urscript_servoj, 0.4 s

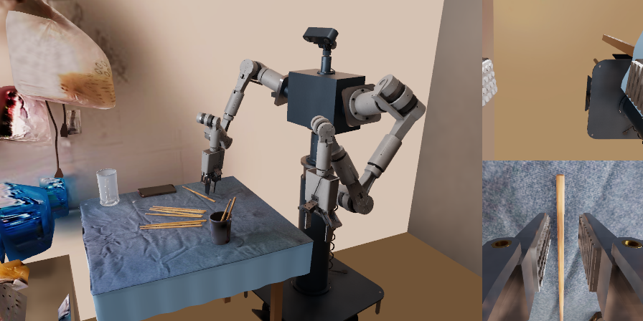R joints -67 94 80 -113 11 130 -68, 359 -258 54, 3 -16 -99, 98 18 0, 21. L joints 43 93 -98 -108 -23 149 -29, 377 425 166, 0 -1 -100, 0 -100 1, 81. Camera 1167 1184 794, -53 -78 -34, -83 56 0
servoj([-1.1629, 1.6402, 1.3910, -1.9643, 0.1915, 2.2707, -1.1921]) # right
rq_move(189) # right
servoj([0.7505, 1.6200, -1.7173, -1.8880, -0.3936, 2.6021, -0.5146]) # left
rq_move(0) # left

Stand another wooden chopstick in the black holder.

servoj([-1.1889, 1.6193, 1.3494, -1.9274, 0.2167, 2.1968, -1.1541]) # right
rq_move(187) # right
